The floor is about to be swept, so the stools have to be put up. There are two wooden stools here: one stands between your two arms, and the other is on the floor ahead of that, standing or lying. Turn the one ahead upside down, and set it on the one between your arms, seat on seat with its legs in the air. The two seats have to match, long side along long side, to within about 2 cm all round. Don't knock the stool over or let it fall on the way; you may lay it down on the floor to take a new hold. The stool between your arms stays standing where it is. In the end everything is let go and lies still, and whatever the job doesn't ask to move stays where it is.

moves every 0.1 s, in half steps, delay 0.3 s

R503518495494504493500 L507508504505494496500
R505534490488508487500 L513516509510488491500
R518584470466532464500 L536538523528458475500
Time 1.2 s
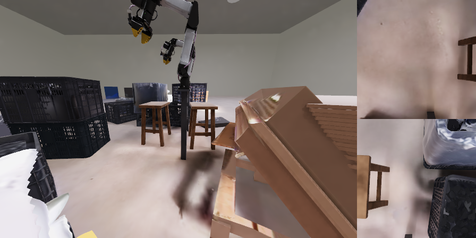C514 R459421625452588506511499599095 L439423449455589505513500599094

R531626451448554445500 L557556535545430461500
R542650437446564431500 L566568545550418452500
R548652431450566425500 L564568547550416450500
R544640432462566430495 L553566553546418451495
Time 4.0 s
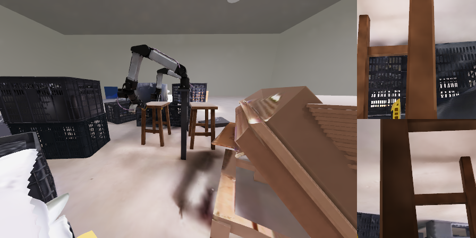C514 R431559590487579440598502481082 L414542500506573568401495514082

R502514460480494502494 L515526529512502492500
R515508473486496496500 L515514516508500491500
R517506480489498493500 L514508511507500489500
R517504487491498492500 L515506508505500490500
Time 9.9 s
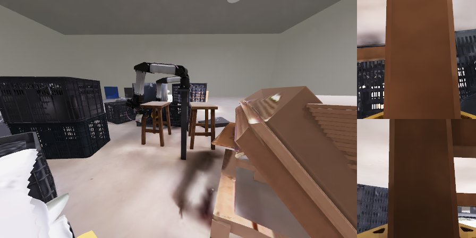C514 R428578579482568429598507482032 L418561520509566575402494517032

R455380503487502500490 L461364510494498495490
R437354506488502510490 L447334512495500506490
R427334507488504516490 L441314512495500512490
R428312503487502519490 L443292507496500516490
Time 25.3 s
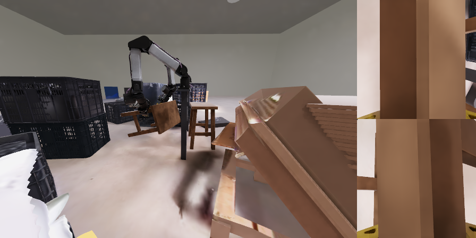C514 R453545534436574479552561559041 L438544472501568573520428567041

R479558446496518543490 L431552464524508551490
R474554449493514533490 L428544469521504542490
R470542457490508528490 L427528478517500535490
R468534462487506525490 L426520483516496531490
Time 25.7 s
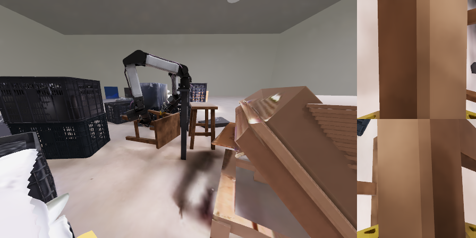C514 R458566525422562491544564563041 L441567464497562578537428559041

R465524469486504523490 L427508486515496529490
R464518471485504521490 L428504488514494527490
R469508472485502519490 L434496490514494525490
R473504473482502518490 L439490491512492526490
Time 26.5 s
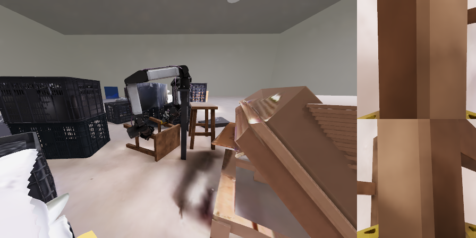C514 R460584523421560494544564563041 L441585463497561579540428557041

R496510472480496508490 L466504489509488516490
R498512471479494506490 L469510488506490513490
R498512471479494506490 L469510488502492512490
R498512473478492504490 L471510488499494511490
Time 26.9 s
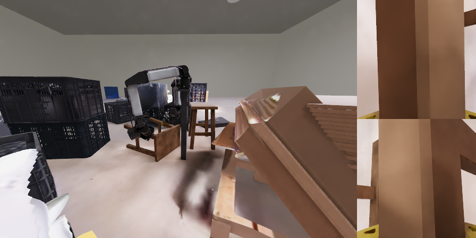C514 R459584524420560496545564563041 L441585463495558582540426555041

R498512473476492503490 L471510486495494512490
R498512471476492503490 L471510486495494512490
R498512473476492503490 L471510486495494510490
R498512473476492503490 L471510486495494510490
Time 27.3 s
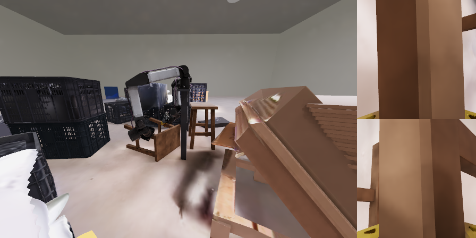C514 R459584524419559498545564563041 L441585463494555583540425553041

R498512473476492503490 L471510486495494510490
R498512473476492503490 L471510486495494510490
R498512473475492501490 L471510486495494510490
R498512473475492501490 L471510486495494510490
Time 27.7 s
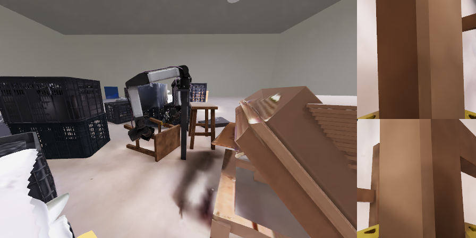C514 R459584524419558498544564563041 L441585463494555583540425553041

R500512473475490501490 L471510486495494510490
R498512473475490501490 L471510488495494510490
R498512473475490501490 L471510486495494510490
R499508482484494501514 L481506491496496507514
R500504487490496501507 L488504495497498505507
R500504487490496501535 L488504495497498505535
R496498480486496502526 L481500491497496505526
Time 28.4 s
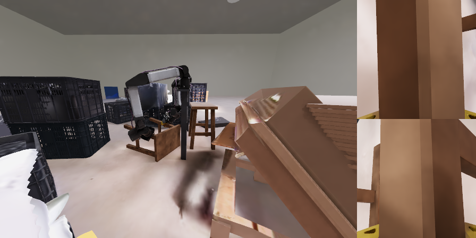C514 R459585524419558498544563564046 L442585463494555583540425552045

R495496476484496503515 L466494485495494506515
R490492467478496504500 L462492484495494506500
R488490462476496505500 L462492484495494506500
R488490460475496506500 L459492483495494506500
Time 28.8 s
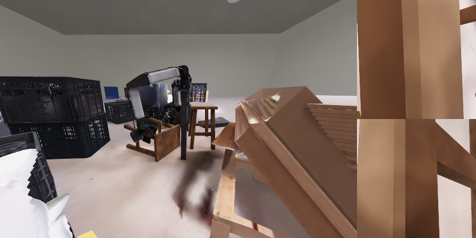C514 R461586527420560502546559567075 L445587465495554584540424551075

R492484465476496505500 L461488476495494506500
R495476470477496507500 L464484471496494507500
R506454484477496507500 L479468452497500503500
R514432490480496508500 L496450437497504497500
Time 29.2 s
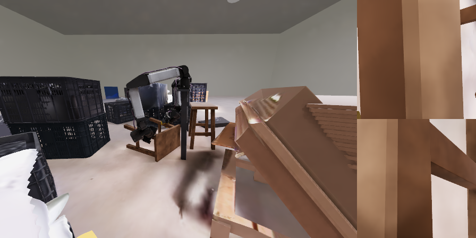C514 R461587527420560501546560566076 L445587464495554584539424552075

R525420507499486498500 L495440420487506485500
R532422522520478490500 L491436415477506473500
R529434520544460474500 L480440435456506457500
R518442505557446462500 L475446457440504445500
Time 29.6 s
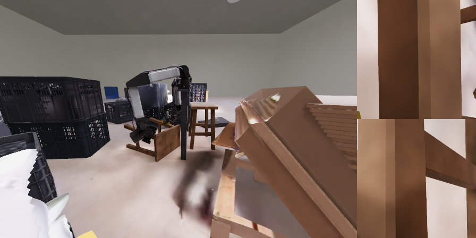C514 R464580534422562501546557568076 L445582456497557582535424554075

R501436477554436457500 L475448478424500443500
R491430469551432453500 L472452490414498449500
R488428472546428451500 L476452490406490459500
R491432476545422449500 L472454483400482474500
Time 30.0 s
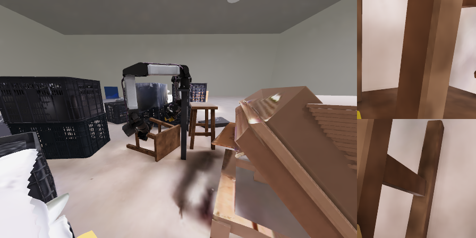C514 R469573542436576509537521591076 L442573452517576563522435572075

R489434476539416449500 L471452481398476489500
R488436474533412450500 L471450481399472503500
R483440472525406453500 L474452483405466516500
R481442470518402457500 L475454487410464527500
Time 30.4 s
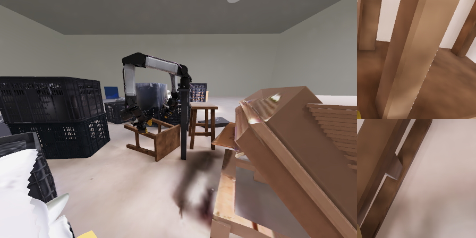C514 R468564543453587513512492599076 L443566454532590529516464592075

R474448464511400459500 L476458489420460539500
R466450456506398463500 L476462490429458549500
R460456449498396467500 L477466494440456556500
R455462449493394469500 L476470497448454562500
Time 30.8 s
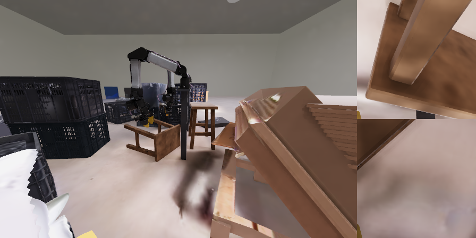C514 R467558546473595514469478592076 L446560456528596491509506599075

R454470451489392472500 L477478501459452567500
R452474452486392473500 L478482504468452568500
R453484454480390477500 L481488508477450570500
R456496459479390477500 L481494512485450569500
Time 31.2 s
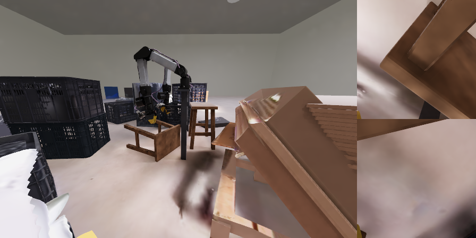C514 R462555546490599510428485567076 L452557457514594468491533594075

R463512467477390478500 L483500513494450569500
R471524473477390478500 L491508513499450567500
R476528476473390479500 L500516513506448561500
R475528472468390483500 L510524512509448558500
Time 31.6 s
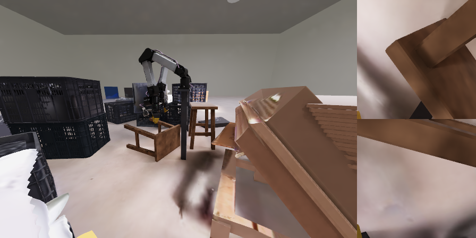C514 R454554543502600503402501521076 L457557459497592461463535586075

R473530473462390484500 L514528512516446554500
R474532475459390487500 L517530514520446552500
R477536478455394490500 L513534517525446549500
R480540481453398491500 L515538521528448546500
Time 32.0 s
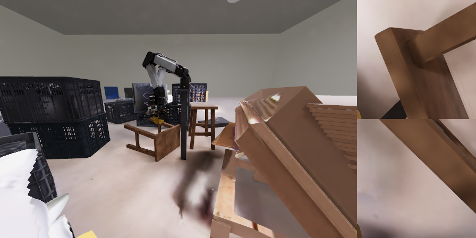C514 R450559544513599498403512478076 L462561461487592462442524578075

R480540483457414494500 L513536517526454538500
R480538483460430498500 L519534513526462530500
R482524482469454501500 L514522506516474518500
R482516480476474503500 L514514498507484510500
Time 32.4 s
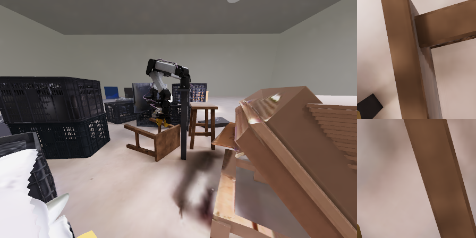C514 R446568545523597490426511433076 L469568462479592468423505564075

R484504475480486504500 L504504499504490507500
R486500473483492505500 L500502500502494508500
R488498474485494505500 L498500499502494506500
R488498474487496504500 L499500496502496506500
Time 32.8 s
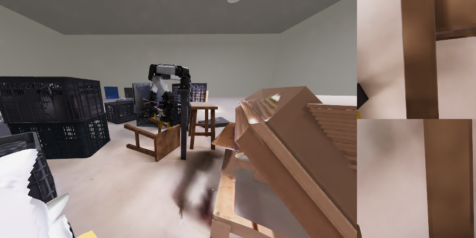C514 R445571546526596488435508424076 L472570462478593470419500559075

R488498474487496504500 L499500496501496504500
R488498474487496504500 L499500496
R487498477487496504500 L501498496
R490500482490498503500 L501498496
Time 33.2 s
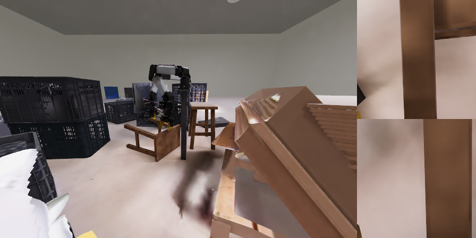C514 R445571545526596487437507423076 L471570462477593471419498558075

R492502488493498504500 L501498496
R494502493
R497502497
hold
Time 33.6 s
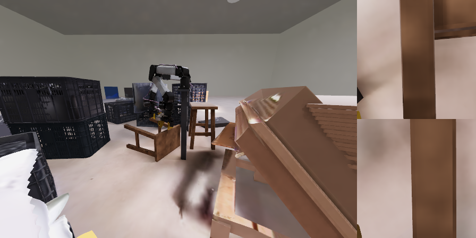C514 R444571543525595483437503422076 L472570462477593471418498557075

hold
R503502503
R503502503
R504502505
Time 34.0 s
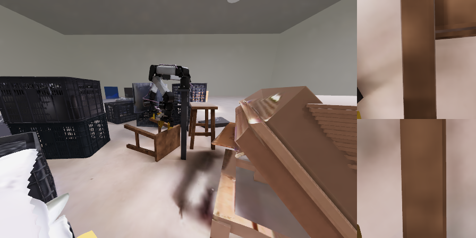C514 R443571543524595482438501422076 L471570462477593471418498557075

R504502505
R505502503
R503500503
hold
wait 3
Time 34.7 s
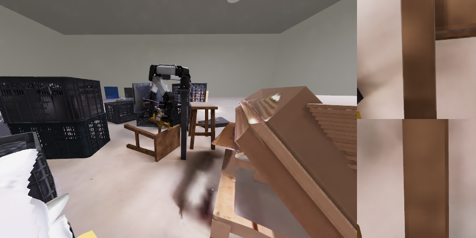C514 R444571543524595482438501422076 L471570462477593471418498557075

R502510499 L498512499
R504524501 L495524497
R510546497 L488546493
R510564493 L477560494
R507564488 L472564496
R502556480 L472558496503504503500
R497534478 L473542502502506506500
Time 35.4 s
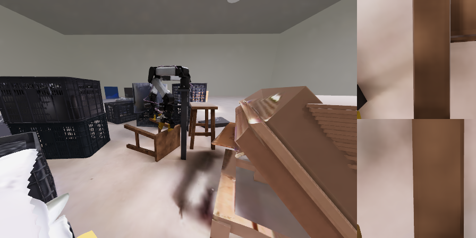C514 R446577544526595483438503422076 L472576459479593469417500555075

R491520478 L476528505502506506500
R487506483 L480514508502506506500
R485500486 L480508510503506503500
R488498487499504502480 L482506510503504503481
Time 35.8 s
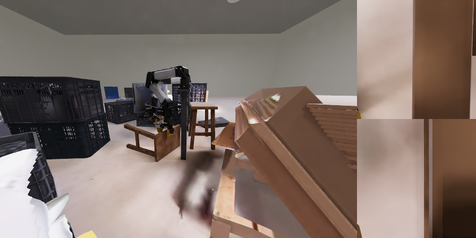C514 R449586543526595483439503421076 L470584457479593469417500555075

R491498490499504502480 L484506511503504503481
R491498490501504502490 L484506511503504503490
R494498493 L484504511
R496498493 L488504510
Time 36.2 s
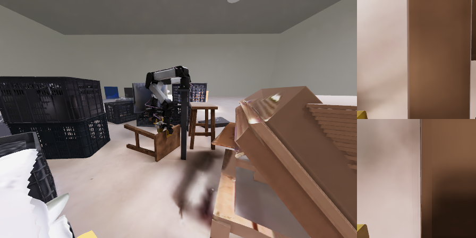C514 R447586542525595482438502421057 L470584457478593469417499556057

R499498496 L493502506
R504500501501500498460 L497502503502500501460
R502500501501500498460 L499502502500500500460
R504500505501500498462 L501500502500500500462
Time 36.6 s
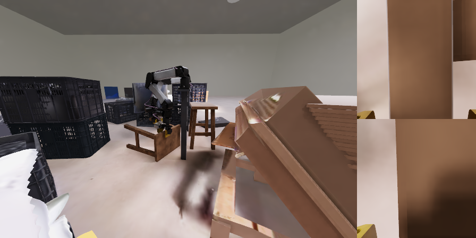C514 R446586541524595481437500422048 L468584458477592470418498557047

R509500510503500495469 L499500502502500499475
R509500510503500495469 L499500502502500499476
R509500510503500495469 L499500502500500500476
R511500509
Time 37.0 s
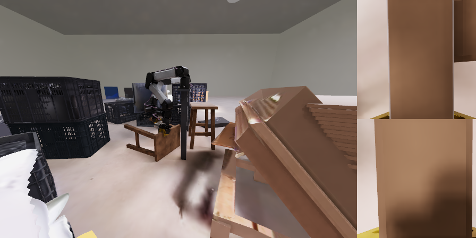C514 R445585540523596481437499422032 L468584458477592470418498557025

R511500507
R511500507
R511500507
R511500507
R511500507
R512500505
R510500505
R510500505
R511500507
R510500505
R510500505
R510500505
R508494506 L498496501
R506490505501498498490 L496490501501498502490
R497470505502498499490 L490470501499498504490
R490450503501496504490 L483450499498498507490
R479426498500496506490 L480424498498500507490
R462404491499496511490 L473402494495502510490
R450382488496506516490 L453382489491512511490
R442368488494516523490 L431372487489524514490
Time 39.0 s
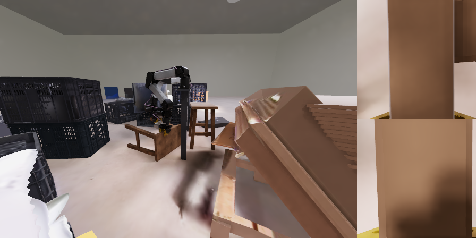C514 R449582542526595481436503424032 L470581459480594473419500559025

R442364494494532527490 L395370492490540516490
R437370498493544531490 L369376495489552518490
R438384496493554533490 L350386501489560520490
R439394493494558535490 L343394505489564520490
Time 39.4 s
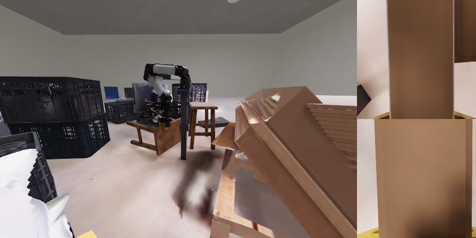C514 R453567545529594480428507431032 L464566460482595476426503568025

R445406485493562533490 L341402512491566519490
R449414482493568533490 L337408520494568521490
R452422473493570533490 L338410524494570521490
R452426466494572535490 L340410529494570521490
